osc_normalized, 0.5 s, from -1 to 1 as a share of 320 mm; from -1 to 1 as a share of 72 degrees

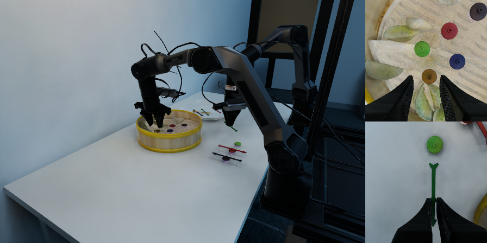R 229 2 63, 1 1 -100, 67 74 2, 7. L 466 165 71, 5 -27 -96, -100 -8 -3, 34. Camera -8 784 399, 46 -80 -38, -87 -50 0

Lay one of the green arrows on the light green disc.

[-0.105, 0.129, -0.075, -0.001, 0.002, 0.417, 0.94, 0.000, 0.000, -0.003, -0.002, 0.002, 0.005, 0.31]
